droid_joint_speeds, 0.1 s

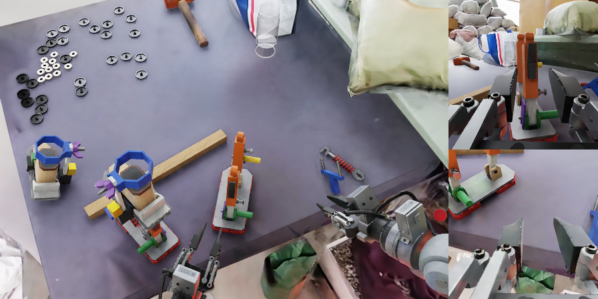R joints 0 4 -88 112 74 22 17, 433 -343 113, 82 21 -53, 22 -97 -5, 31. L joints 43 -60 42 -83 -25 -37 -14, 465 -84 140, 68 -71 16, -72 -69 -1, 33. Camera 107 52 1030, 50 -23 -84, -42 -91 0

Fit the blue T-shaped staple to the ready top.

[-0.28, 0.20, -0.21, -0.04, -0.14, 0.66, 0.87, 0.69, 0.00, 0.00, 0.00, 0.00, 0.00, 0.00, 0.00, 0.66]
